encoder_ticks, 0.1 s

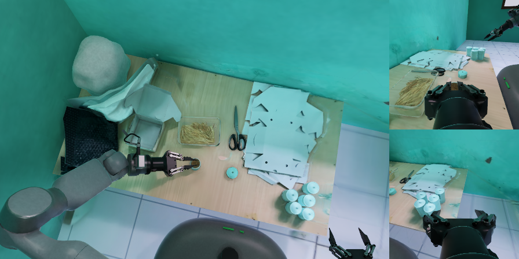R joints -111 77 72 136 14 -36 -42, 297 -332 111, 76 22 -60, 28 -96 -1, 97. L joints 146 16 -63 -94 -65 -37 33, 387 209 71, 31 -87 -38, -94 -34 0, 17. Camera 257 170 1236, 21 6 -98, 26 -97 -1
788,2928,2869,3594,2213,1642,1565,97,3712,2229,1335,982,1313,1629,2419,17

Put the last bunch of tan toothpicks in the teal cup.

788,2928,2869,3594,2213,1642,1565,97,3712,2229,1335,982,1313,1629,2419,19
